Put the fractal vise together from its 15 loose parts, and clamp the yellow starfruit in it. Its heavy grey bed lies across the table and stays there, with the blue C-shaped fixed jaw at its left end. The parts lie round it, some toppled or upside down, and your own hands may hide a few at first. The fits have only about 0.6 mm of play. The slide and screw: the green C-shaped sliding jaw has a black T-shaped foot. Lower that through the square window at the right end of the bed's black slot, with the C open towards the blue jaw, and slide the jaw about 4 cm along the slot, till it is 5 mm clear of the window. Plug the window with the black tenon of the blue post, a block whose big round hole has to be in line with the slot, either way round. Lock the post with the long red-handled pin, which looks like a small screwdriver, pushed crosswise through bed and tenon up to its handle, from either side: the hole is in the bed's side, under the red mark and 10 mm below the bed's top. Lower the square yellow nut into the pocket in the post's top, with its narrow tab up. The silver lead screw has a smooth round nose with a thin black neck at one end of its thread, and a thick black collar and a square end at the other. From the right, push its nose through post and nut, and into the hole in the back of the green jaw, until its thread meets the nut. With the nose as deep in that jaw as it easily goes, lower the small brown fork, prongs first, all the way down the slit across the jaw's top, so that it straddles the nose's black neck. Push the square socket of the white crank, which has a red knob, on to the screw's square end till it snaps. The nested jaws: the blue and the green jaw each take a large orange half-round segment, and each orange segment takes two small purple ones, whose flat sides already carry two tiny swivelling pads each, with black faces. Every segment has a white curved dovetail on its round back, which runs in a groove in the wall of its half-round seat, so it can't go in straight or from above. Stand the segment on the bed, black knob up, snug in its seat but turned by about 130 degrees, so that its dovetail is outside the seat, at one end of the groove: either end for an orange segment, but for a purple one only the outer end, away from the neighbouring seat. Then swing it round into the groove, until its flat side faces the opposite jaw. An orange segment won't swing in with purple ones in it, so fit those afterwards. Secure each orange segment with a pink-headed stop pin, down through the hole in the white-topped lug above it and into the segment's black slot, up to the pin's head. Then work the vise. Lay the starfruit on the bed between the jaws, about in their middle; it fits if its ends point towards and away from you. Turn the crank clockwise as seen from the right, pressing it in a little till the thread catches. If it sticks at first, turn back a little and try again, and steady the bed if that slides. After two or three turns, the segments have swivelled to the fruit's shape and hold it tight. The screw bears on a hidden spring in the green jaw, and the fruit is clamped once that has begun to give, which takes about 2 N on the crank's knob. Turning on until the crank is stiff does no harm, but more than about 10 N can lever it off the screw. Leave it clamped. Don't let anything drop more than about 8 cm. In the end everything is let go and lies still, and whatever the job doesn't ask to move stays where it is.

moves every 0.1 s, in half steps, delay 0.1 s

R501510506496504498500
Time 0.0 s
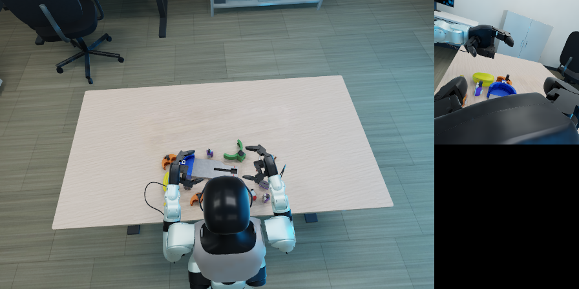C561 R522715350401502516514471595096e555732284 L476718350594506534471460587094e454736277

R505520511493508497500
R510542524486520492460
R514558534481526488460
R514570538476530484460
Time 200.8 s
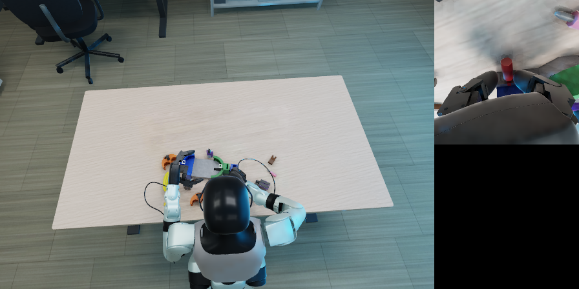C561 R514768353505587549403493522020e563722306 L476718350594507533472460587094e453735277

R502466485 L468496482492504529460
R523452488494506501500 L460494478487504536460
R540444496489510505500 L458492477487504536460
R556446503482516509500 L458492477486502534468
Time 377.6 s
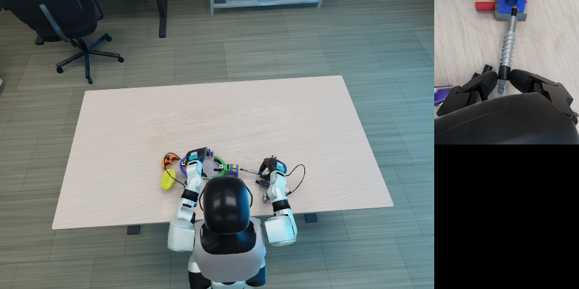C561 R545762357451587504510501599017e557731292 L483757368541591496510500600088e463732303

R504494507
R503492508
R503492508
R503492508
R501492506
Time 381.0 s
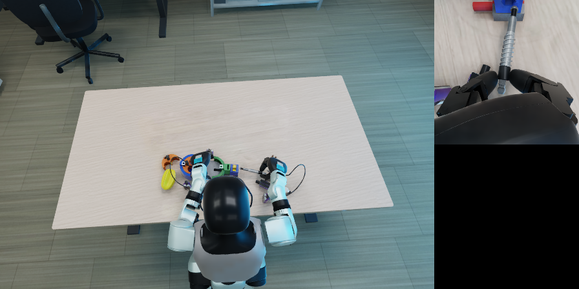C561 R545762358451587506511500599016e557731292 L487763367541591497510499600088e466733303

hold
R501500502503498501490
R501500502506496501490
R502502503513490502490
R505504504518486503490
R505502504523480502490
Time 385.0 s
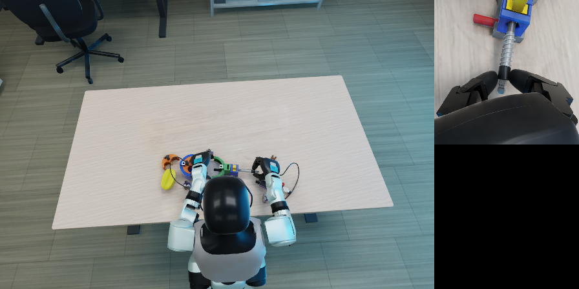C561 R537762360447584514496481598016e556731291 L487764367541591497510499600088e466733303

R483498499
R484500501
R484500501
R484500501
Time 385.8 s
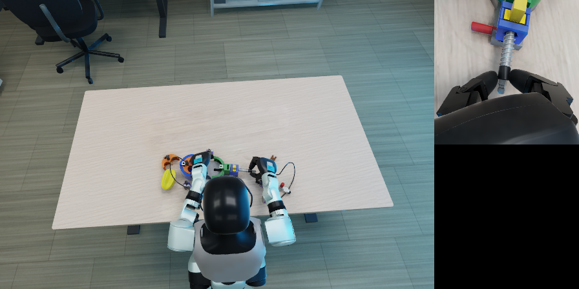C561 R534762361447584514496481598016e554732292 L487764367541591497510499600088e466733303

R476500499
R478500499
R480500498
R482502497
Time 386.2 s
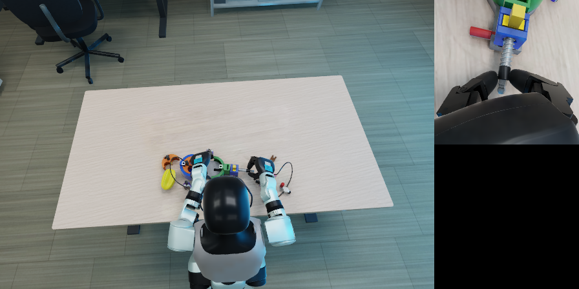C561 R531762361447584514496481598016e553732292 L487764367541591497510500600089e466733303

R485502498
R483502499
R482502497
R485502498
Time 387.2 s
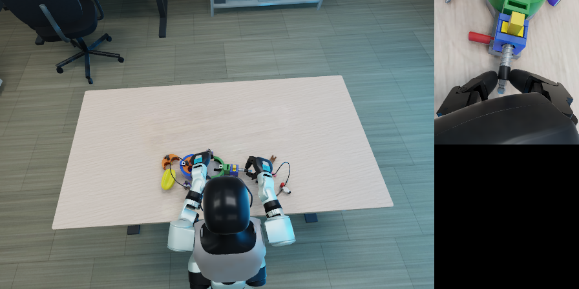C561 R529762361447584515496480598016e552732293 L487764367541591497510500600089e466733303

R493500497
R496500498
hold
hold
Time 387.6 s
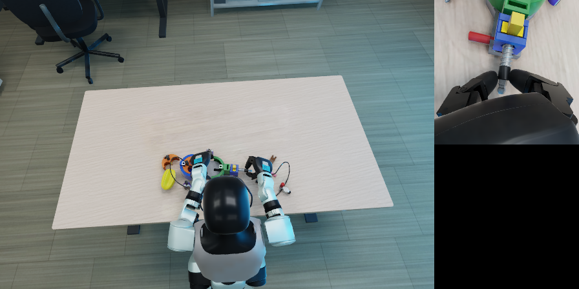C561 R529762361448584515496480598016e551732293 L487764367541591497509500600089e467733303

R494498501 L503500498
R490496504 L508500497
R490494504 L511500498
R494494501 L515498498
R494494499 L515498498
R493494497 L515498498
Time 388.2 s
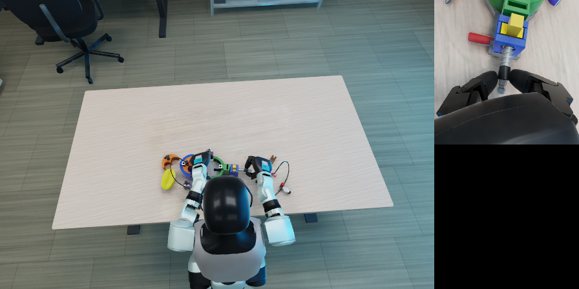C561 R529762361448585514496481598016e551732293 L487764367540592497508500600089e467733303

R493496497 L513498499
R493500497 L513498499
R494502499 L513498499
R493504500 L513498499
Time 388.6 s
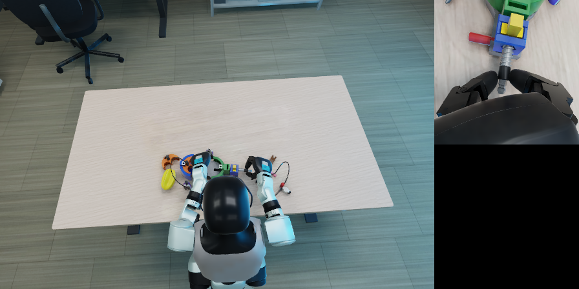C561 R529761361449585515496481598016e551733293 L487764367540592497507500600089e467733302

R494504501 L513498499
R493502504 L511498498
R493498504 L511498498
R494496506 L511498498
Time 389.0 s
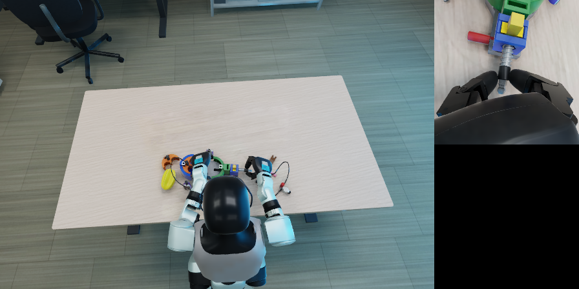C561 R529762361449585515496480598016e551732293 L487764367540592497507500600089e467733302

R497494502 L511498498
R496492500 L509498499
R494494499 L509498499
R494496499 L507498500
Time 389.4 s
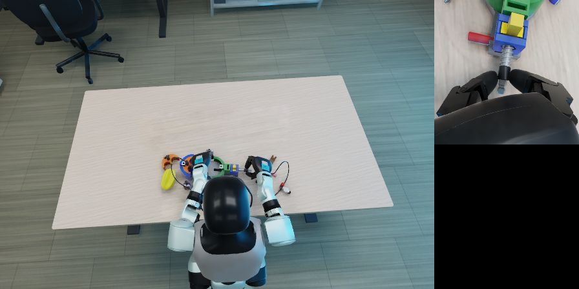C561 R529762361449585514496482598016e551732293 L488764367540592497508500600089e467733302

R493496500 L506498499
R493496500 L506498499
R493496500 L506498499
R493496500 L506498499
R493496500 L506498499
R493498500 L506498499
R494498501 L506498499
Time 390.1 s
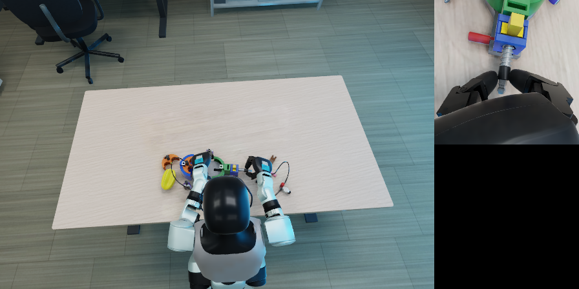C561 R529762361449585514496481598016e551732293 L488764367540592497508500600089e467733302

R496498500 L506498499
R496498500 L506498499
L506498499
L502498499
R496498500 L498500501
L488492500500500500500
L478486502
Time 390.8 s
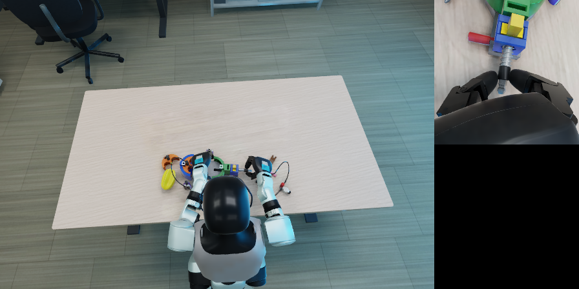C561 R529762361449585515496481598016e551733293 L488764367540592497508499600089e467733302

L472470503
L470458505
L473460505
L475466506
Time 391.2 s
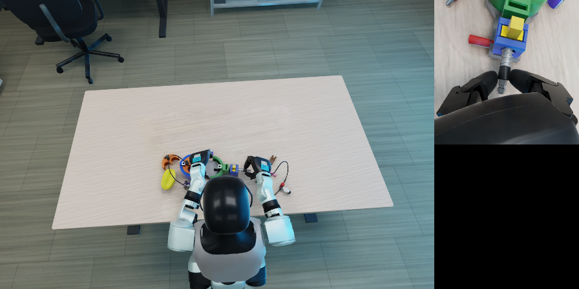C561 R528761361448584514495480598016e551733293 L486759366541591495511500599090e465733302

R504502500 L478480506501494502500
L480488505501492502500
L481494507502492503500
L481496507502494503500
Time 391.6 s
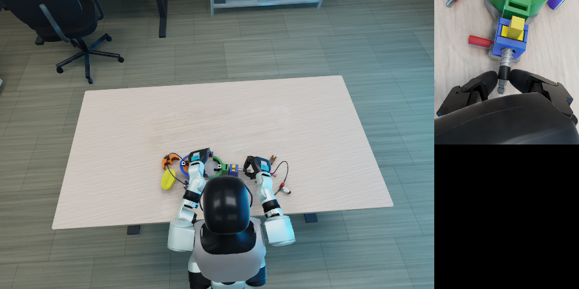C561 R528761361448584514495480598016e551733293 L486756366542591495511500599090e464732303

L480498505500494504500
L481498507502494503500
L484498505
L490498504
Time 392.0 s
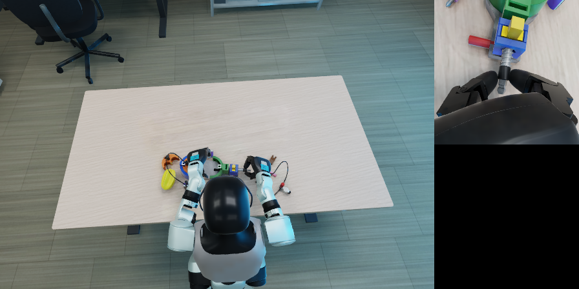C561 R528761361448584514495480598016e551733293 L484756367541591496510500600090e464732303

L494498501
hold
hold
hold
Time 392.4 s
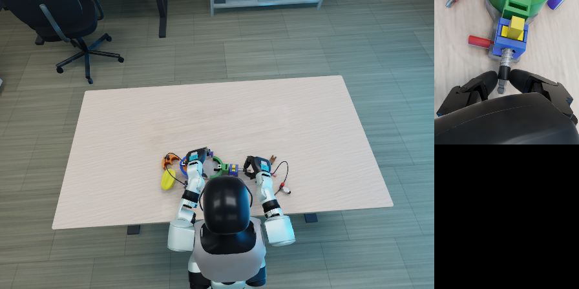C561 R528761361448584514495480598016e551733293 L483756367540591497509500600090e464732303

hold
R500500500500502500514
R500500500500502500513
R500500500500502500511
R501500502502502499506
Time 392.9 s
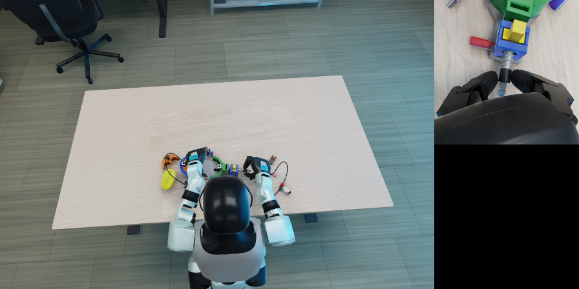C561 R527762361447584514495481598018e551733293 L483756367540591497508499600090e464732303

R504498502
hold
hold
hold
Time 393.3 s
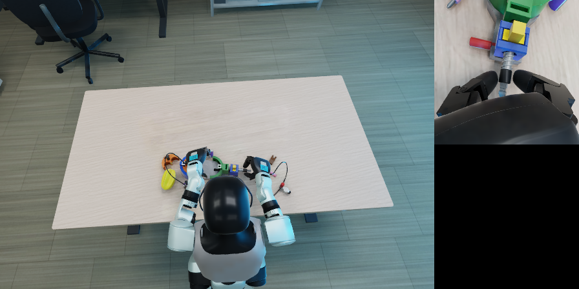C561 R527762361447584514495481598020e551733293 L483756367540592497508499600090e463732303

hold
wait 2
R503496501 L500488500
R506492499 L497474499
R512482497 L491448496
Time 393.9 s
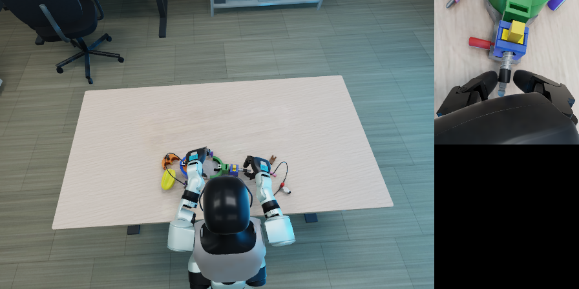C561 R527761361448584515495480598021e551733293 L483755367540592497508499600090e463732303

R521474496499498498500 L488426496
R522476498 L490432495
R519482500501498494500 L482434490499498498500
R517490501504496491500 L472434485
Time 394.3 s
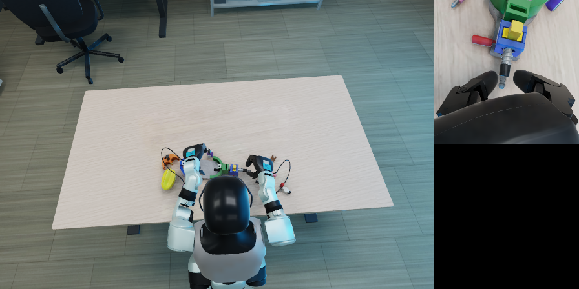C561 R530757360448584514494480598021e553732292 L481744366540592497509499600090e461730305

R520492502504494488500 L462428484501498497500
R519500505507490481500 L456436478501498494500
R520504506509486476500 L446444474500498493500
R516508507508488479500 L456458478499500494500
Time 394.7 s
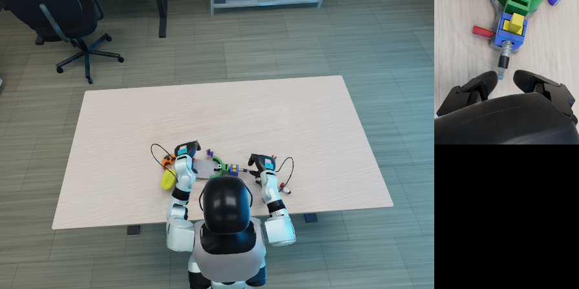C561 R533756361455588515489477597021e555731292 L473733363540592498507499600090e455728306

R519508507507488477519 L448470473499500494500
R519508507507488477519 L441478469497500492500
R519508507508488479516 L445482473499498494500
R517508508508488479511 L444488474499500494500
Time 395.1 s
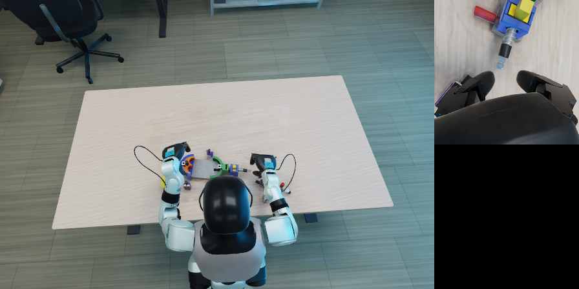C561 R536758362465592516478475594030e558730293 L463728358542591498505499600090e449727303

R518508510508488479508 L437496471499500494500
R520506509506490480507 L441498473499500494500
R519506507506490480506 L441498473500500493500
R520506509510488478505 L433500471503498493500
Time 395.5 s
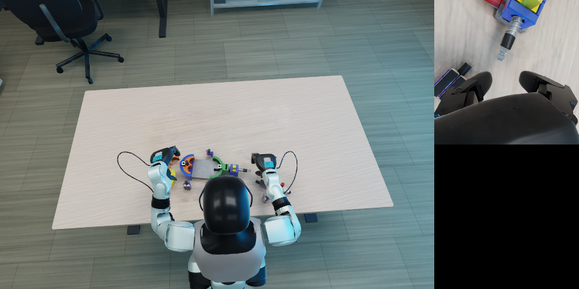C561 R539759363475595518468474591035e561729294 L453728354544590497505501600090e443727298

R522506510510488478505 L427504470501498494500
R523508511510488475500 L427504470502498492500
R526508512509488473500 L424506469502498492500
R522506510508490479500 L443504476501498494500
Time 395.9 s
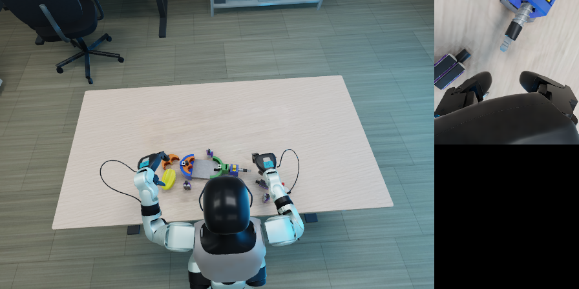C561 R541760364486597522457474587035e563727296 L441730348546589498504501600090e439726291

R524506509509488476500 L462502484
R528508511511486472500 L472502489502500496500
R533508515512486467500 L480502491
R532510513512486469500 L487500494
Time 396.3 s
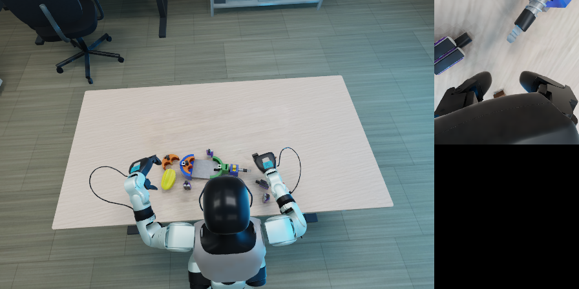C561 R545761366499596527446476581036e565726297 L435731345548588498503500600090e437725288

R532510513512486469500 L493498497
R534508514512486469500 L493498497
R534510514512484467500 L494498499
R536510513513484464500 L494498499
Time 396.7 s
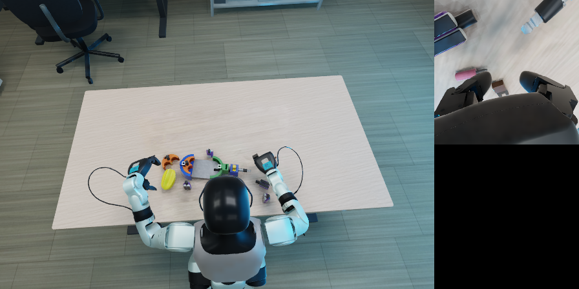C561 R548763368512593535434481573036e566724299 L434731345548588498503500600090e437725287

R534510514512484467500 L496498498
R533506512512488469500
R530504510508492479500
R528502511507494481500
